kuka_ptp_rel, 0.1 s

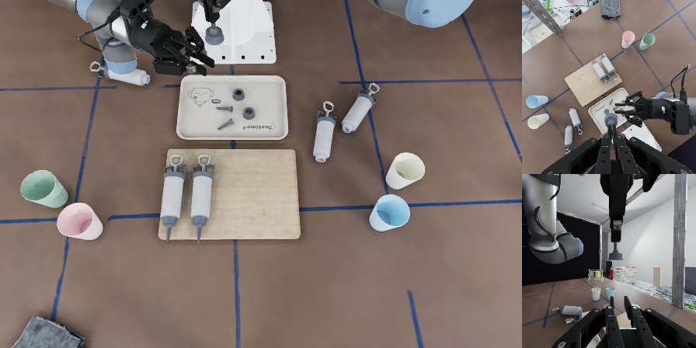R joints 10 -70 89 20 61 6, 359 -54 257, 58 81 -1, 81 -58 1, 25. L joints -33 -161 -106 -44 -111 -31, 371 -27 396, 0 1 -100, -59 -81 -1, 6. Camera 861 11 809, -41 6 -91, 6 100 4

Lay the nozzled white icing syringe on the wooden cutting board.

R: PTP_REL {A1 -1.03, A2 -4.94, A3 6.06, A4 -8.82, A5 0.75, A6 2.00}
R: GRIP(24.6)
L: GRIP(0.4)
